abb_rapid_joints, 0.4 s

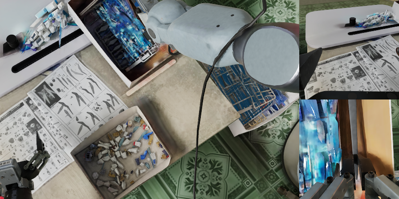R joints 36 74 -123 57 143 -24 13, 725 -253 286, 44 -10 -89, 17 -97 19, 7. L joints 77 -79 -30 -116 -10 25 5, 540 197 384, 95 -16 -26, -16 -99 2, 101. Camera 220 -14 1245, 30 -13 -94, -40 -92 0
T_ROB_R: MoveAbsJ [36.3,74.3,-123.0,57.4,142.8,-24.1,13.4], vmax, fine, tool0;
T_ROB_R: g_MoveTo 7.0;
T_ROB_L: MoveAbsJ [77.3,-79.1,-30.4,-115.6,-9.6,24.8,5.5], vmax, fine, tool0;
T_ROB_L: g_MoveTo 101.4;

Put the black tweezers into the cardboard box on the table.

T_ROB_R: MoveAbsJ [35.3,74.2,-122.3,56.8,141.9,-24.0,13.5], vmax, fine, tool0;
T_ROB_R: g_MoveTo 0.0;
